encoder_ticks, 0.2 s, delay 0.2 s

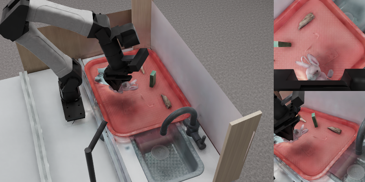R joints -8 58 34 -48 10 30, 165 -30 68, 28 -21 -94, -63 -78 -2, 32. Camera -11 -872 904, 20 68 -71, 96 -28 0
1959,2708,2435,1503,2159,2387,32

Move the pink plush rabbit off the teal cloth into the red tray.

1765,2795,2392,1643,2084,2137,0
